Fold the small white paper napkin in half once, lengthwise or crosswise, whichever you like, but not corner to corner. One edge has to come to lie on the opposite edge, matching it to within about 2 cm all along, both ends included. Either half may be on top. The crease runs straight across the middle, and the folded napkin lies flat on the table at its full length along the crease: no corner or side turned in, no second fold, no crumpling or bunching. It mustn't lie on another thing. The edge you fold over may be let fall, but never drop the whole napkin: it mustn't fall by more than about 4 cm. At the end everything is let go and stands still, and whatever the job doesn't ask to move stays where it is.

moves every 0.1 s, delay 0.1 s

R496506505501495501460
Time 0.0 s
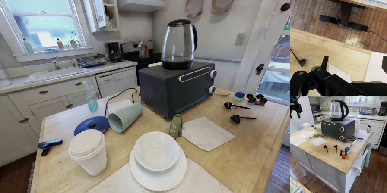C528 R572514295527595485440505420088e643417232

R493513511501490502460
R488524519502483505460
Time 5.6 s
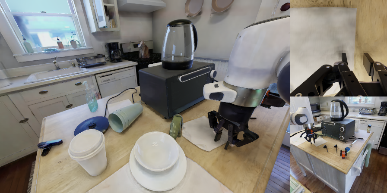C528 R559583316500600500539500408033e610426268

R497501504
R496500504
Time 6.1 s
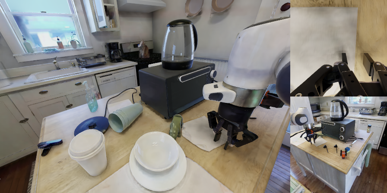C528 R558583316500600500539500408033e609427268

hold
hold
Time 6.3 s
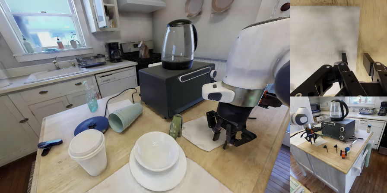C528 R558583317500600501540501408033e609427268

hold
hold
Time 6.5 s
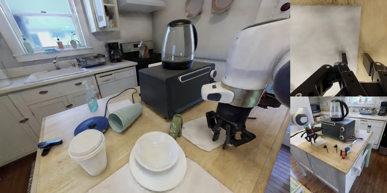C528 R558583317500600501540500408033e609427269

hold
hold
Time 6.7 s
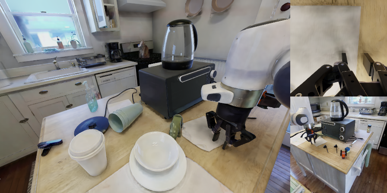C528 R558583317500600501540500408033e609427269

hold
hold
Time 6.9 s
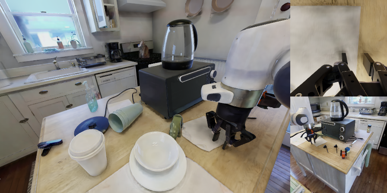C528 R558583317500600501539501408033e609427269

hold
hold
R501499500499499500467
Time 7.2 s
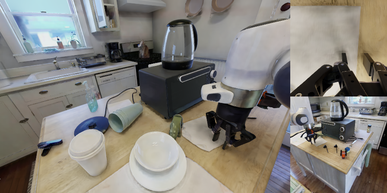C528 R558583317500600501539500408033e609427269

R501498500499499500467
R500498500499499500470
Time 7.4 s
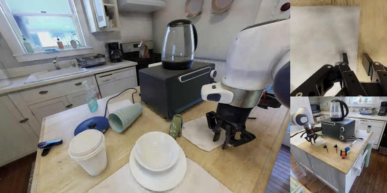C528 R558583317501600500539500408025e609427269

R500499499500499500480
R500499499500499501491
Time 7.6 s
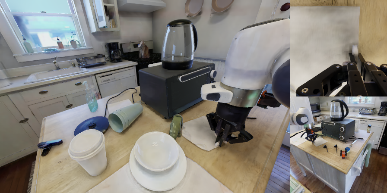C528 R558583317501600500539500408009e609427269

R500499499500499501492
R501499499500499501492
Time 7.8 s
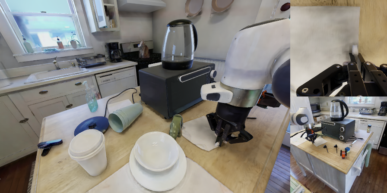C528 R558583317501600500539500408009e609427269

R501499500500499501492
hold
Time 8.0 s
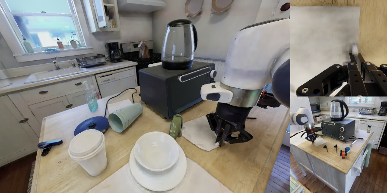C528 R558583317501600500539500408009e609427269

hold
hold
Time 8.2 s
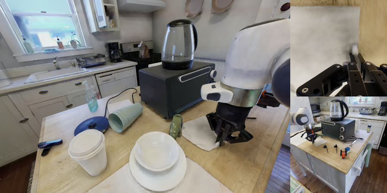C528 R558583317501600500540500408009e609427269

hold
R505494486
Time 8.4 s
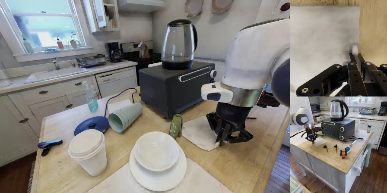C528 R558583317501600500540500408009e609427269

R510488475
R511479473
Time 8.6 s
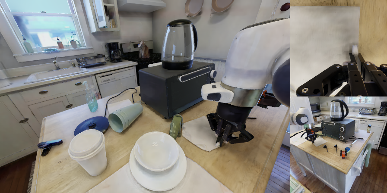C528 R559583316501600499540499408009e609427268

R510471476
R503460492
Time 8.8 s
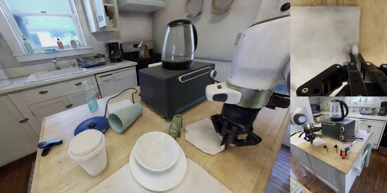C528 R560581312500600499541499409009e612425266

R498452505
R492452519
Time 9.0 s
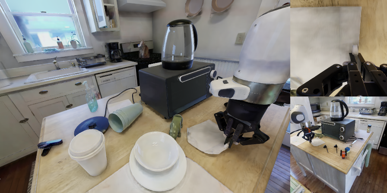C528 R560576311499600500541500409009e615422262

R487455529
R486471535
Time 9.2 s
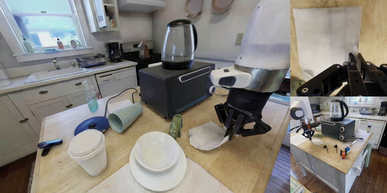C528 R559569313499600501540501409009e619421258

R486485536
R488498532
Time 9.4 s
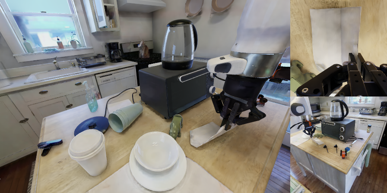C528 R557563318498600501540502408009e621420257

R491505525498501498492
R491511521498501497492
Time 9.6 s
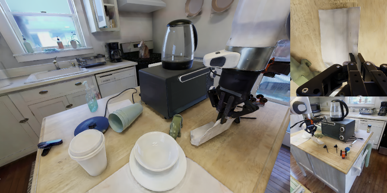C528 R556561322498600502540502408009e621420258

R491513518498501497492
R492513517
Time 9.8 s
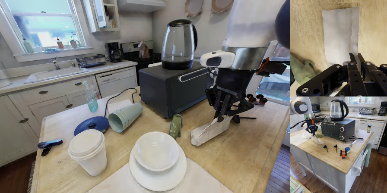C528 R555562324498600501540502408009e619421260

R493512516
R494511516
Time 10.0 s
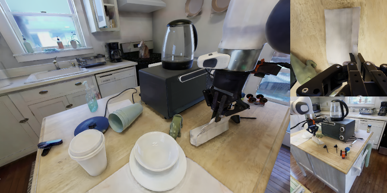C528 R554563325499600501540502408009e618422261

R494511516
R494510516
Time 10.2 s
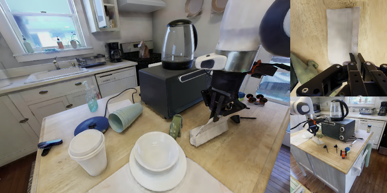C528 R554564326499600501539502408009e617422262

R495510514
R497509511
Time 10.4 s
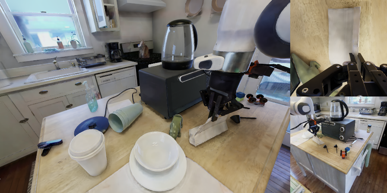C528 R553564328499600501539501408009e616423264

R498508509
R498506508
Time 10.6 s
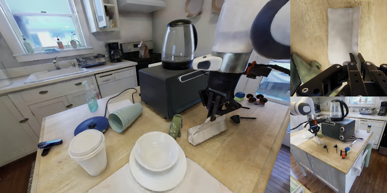C528 R553565328499600501539501408009e615423264

R498505507
R499505507
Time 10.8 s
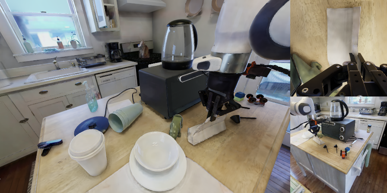C528 R553565329499600501539501408009e615423265

R499505506
R499505504
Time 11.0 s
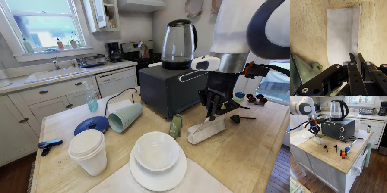C528 R553565329499600500539501408009e615424265

R499503502
hold
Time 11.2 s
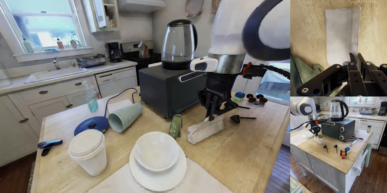C528 R552566330500600500539500408009e614424266

hold
R500498499
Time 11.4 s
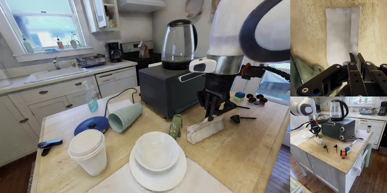C528 R552567331500600500539499408009e613425267

R500498499
R501498499
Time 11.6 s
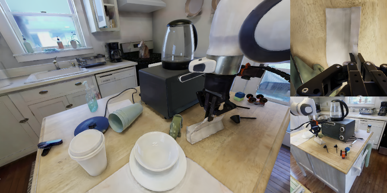C528 R552567330500600500539499408009e613425267

R501498499
R501498499
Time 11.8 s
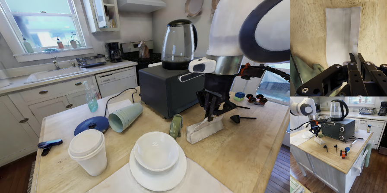C528 R552567330501600500540500408009e613425267

R501498499
R501498499
R501498499
R501497499500500501540
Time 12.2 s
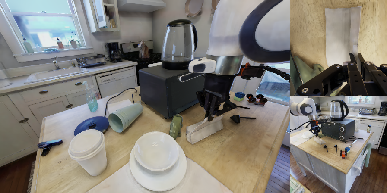C528 R552567330501600500540500408009e613425267

R501496499500500501540
R501489499500500501540
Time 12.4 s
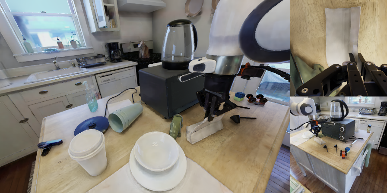C528 R552567331501600500540500408015e613425267

R502482498500500500540
R505466492500500500540
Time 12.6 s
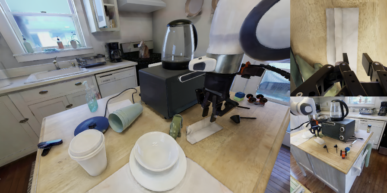C528 R552566331500600500540500408030e613424266

R507452486500500500540
R509442479500500501539
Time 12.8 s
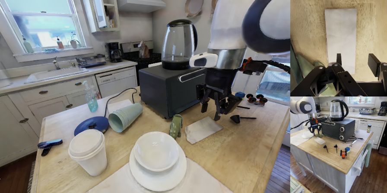C528 R552561330501600500540499408054e616423264

R511437473500500501529
R510454476500501501519
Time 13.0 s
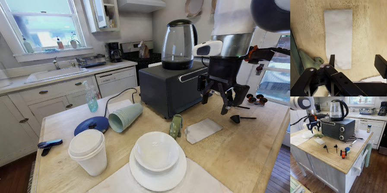C528 R553555329501600500540499408069e619421260

R508474481500501501509
R505492487
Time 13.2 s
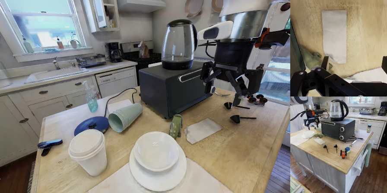C528 R554544326501600500541500409088e625418253

R502504491
R500507494
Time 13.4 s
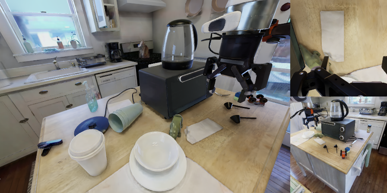C528 R555542325501600500541500409088e628418251

R498506495
R497505497
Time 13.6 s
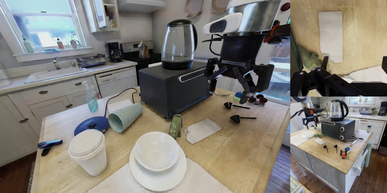C528 R556543324501600500540499408088e628418251

R496503499
R497502501
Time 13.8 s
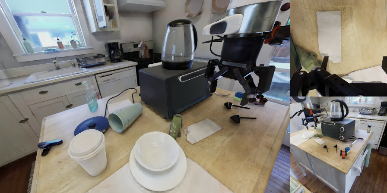C528 R556543323502600500540499408088e628418251

R497501502
R498501503
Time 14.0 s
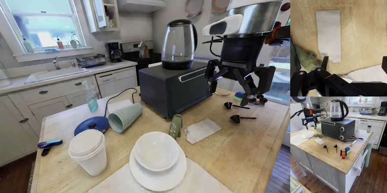C528 R556544323501600499540499408088e628418251

R499502503
R500502502
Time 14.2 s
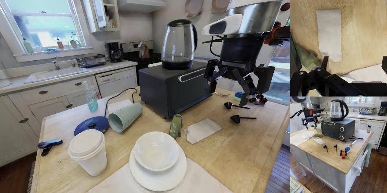C528 R555544323501600500539499408088e628418251

R500501502
hold
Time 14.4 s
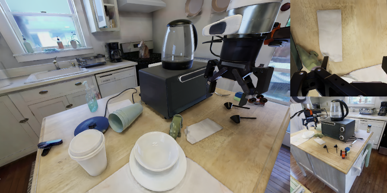C528 R555544323500600500539500408088e628418251

hold
hold
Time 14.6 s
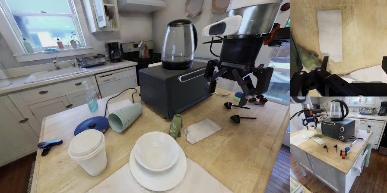C528 R555544323500600500539500408088e627418251

hold
hold
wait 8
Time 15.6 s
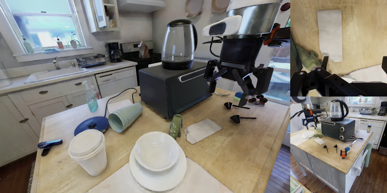C528 R555544323500600500539500408088e627418251

hold
hold
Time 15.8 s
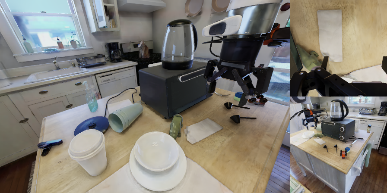C528 R555544323500600500539500408088e627418251

done
